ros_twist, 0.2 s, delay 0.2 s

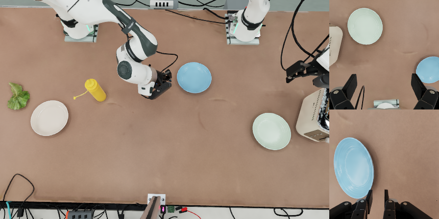R 388 43 93, -28 48 -83, 38 -74 -56, 24. L 555 495 438, 0 -1 -100, -8 -100 0, 88. Camera 868 33 1051, -32 0 -95, -1 100 0

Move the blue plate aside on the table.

right_twist: {linear: {x: -0.008, y: 0.031, z: -0.030}, angular: {x: 0.02, y: 0.00, z: 0.03}}
right_gripper: {position: 0.024}
left_twist: {linear: {x: 0.000, y: 0.000, z: 0.000}, angular: {x: 0.00, y: 0.00, z: 0.00}}
left_gripper: {position: 0.088}
